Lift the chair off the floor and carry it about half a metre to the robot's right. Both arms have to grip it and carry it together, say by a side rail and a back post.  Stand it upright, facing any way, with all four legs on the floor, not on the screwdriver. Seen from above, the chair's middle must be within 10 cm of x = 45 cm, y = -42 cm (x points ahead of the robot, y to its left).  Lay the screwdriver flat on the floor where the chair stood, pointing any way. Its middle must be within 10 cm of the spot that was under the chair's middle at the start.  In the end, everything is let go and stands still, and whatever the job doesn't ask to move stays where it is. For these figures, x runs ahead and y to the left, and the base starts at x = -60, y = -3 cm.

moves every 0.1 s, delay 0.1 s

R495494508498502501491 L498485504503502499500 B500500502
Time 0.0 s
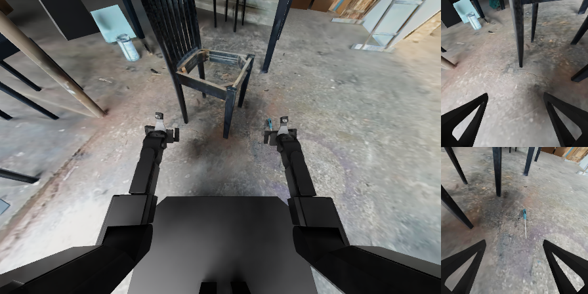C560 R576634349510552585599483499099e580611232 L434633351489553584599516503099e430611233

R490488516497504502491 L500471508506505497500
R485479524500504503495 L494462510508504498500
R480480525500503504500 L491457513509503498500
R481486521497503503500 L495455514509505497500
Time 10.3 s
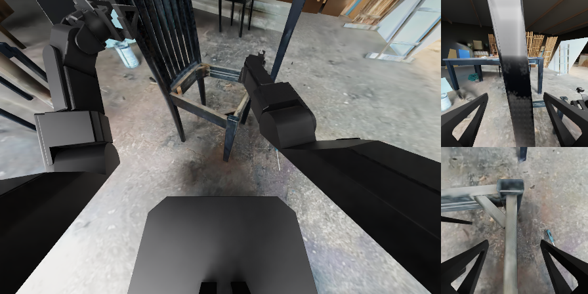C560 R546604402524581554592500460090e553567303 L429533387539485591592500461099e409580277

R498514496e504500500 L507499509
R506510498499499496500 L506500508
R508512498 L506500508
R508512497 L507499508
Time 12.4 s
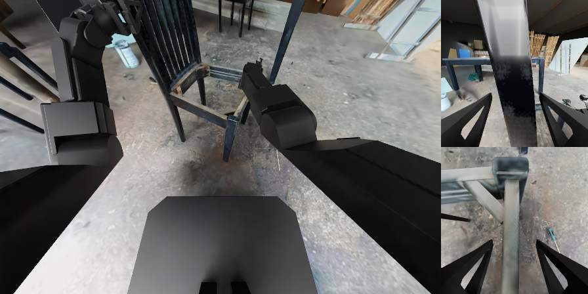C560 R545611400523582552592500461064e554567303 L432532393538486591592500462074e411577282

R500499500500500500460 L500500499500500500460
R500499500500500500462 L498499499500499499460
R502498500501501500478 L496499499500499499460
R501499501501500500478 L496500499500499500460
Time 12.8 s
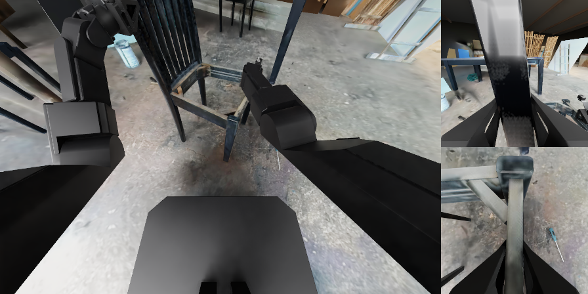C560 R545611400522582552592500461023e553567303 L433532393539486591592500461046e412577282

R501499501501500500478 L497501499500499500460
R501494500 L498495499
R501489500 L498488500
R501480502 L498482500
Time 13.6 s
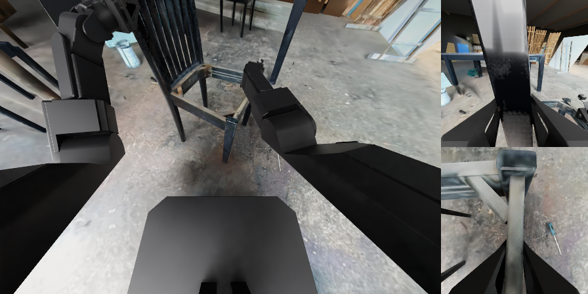C560 R545610396522586547591499459023e555570301 L434532393539492592592497461046e412576283

R500439516508499498490 L497437496508500500490
R499436518509498498490e509478512 L497432493510500500490
R498432521511498498490e509475513 L497428491512500500490
R499435523512498498490 L498431489513500500490
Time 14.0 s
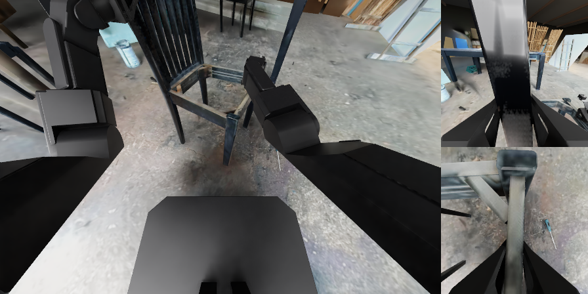C560 R545606394522588542591497460023e557569302 L433529396539497592592494461046e413573286

R498441522512499499490 L497436488514500501490
R498448520511499499490 L498441487513500501490
R498450520511499499490 L498444487513500501490
R498450520511498499490 L498444487513500501490
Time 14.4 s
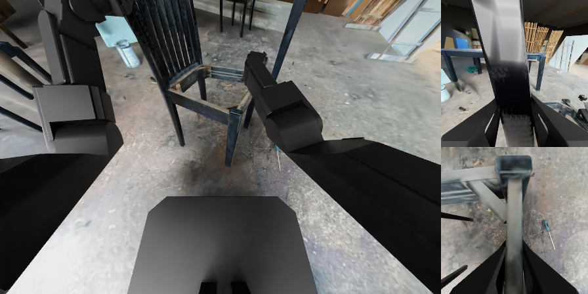C560 R545603395522588543592497460022e558567303 L433526396538496592592494462046e413571288

R498450520511499499490 L498444487513500501490
R499453518510499499490 L498448487512500501490
R498457516510499500490 L498451487512500501490
R498466513508499500490 L498460488510500501490
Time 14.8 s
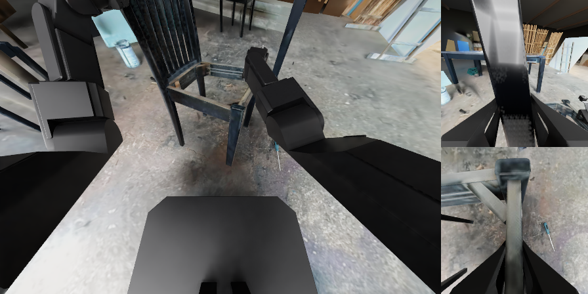C560 R545598397522586547592498461022e558565304 L433521396538493592592495462046e413570289

R497479507505500500490 L498472491507500501490
R497494502 L497485494503500501490
R498505498 L498496498
R498509497
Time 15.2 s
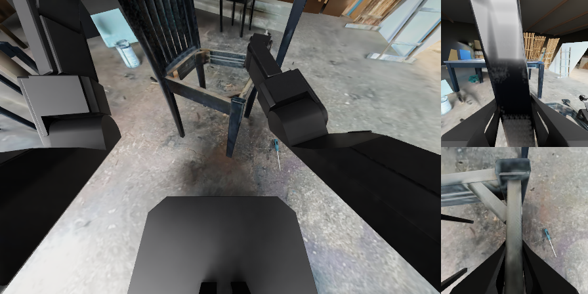C560 R546588401522582553592500461022e559563305 L433512393538486591592498461046e413568290

R498509497
R498509497 B503494496
R498509497 B504490492
R498509497 B506485489
R499509497 B507482487
R499509497 B507481486
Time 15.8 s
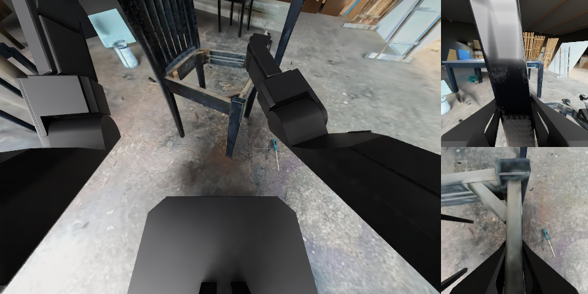C560 R545588401522582553592501461022e558563305 L433512393538486592592498462046e412568289

R499509497 B507481486
R499509497 B507481487
R499509497 B507481487
R499509497 B507481488
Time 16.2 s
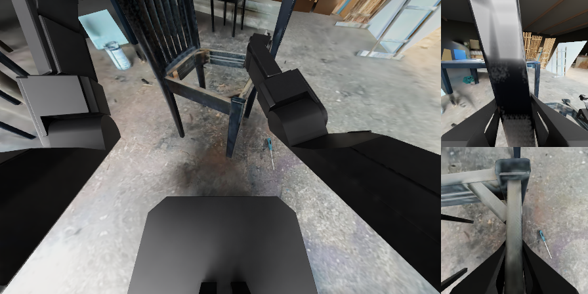C560 R545589401522582553592500461022e558563305 L433512393538486592592498461046e412568289

R499509497 B507481487
R499509497 B507481487
R499509497 B507481487
R499509497 B507481487
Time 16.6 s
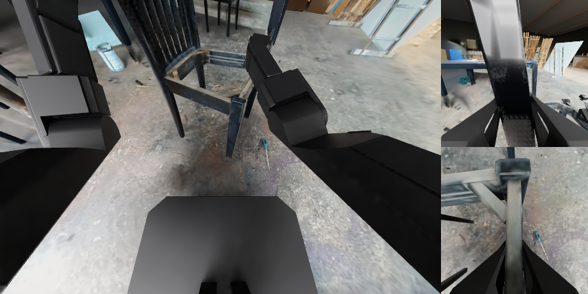C560 R545589401522582553592500461022e558563305 L433512393538486592592498461046e412568289

R499509497 B508481487
R499509497 B508482487
R499509497 B508482487
R499509497 B507482487
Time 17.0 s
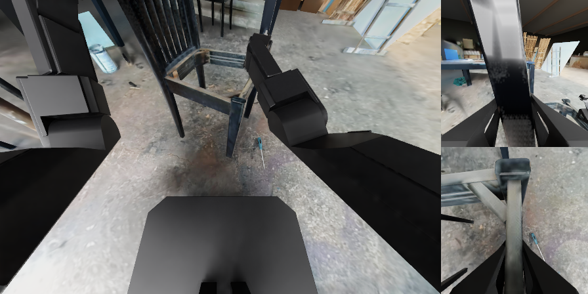C560 R545589401522582553592500461022e558563305 L433512393538486592592498461046e412568289

R499508497 B507481488
R499509497 B507481488
R499509497 B507481487
R499509497 B507481487
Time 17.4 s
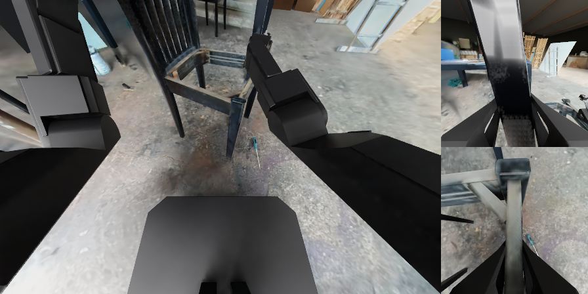C560 R545589401522582553592500461022e558563305 L433512393538486592592498461046e412568289

R499509497 B507482487
R499509497 B507482487
R499509497 B507482487
R499509497 B507482487
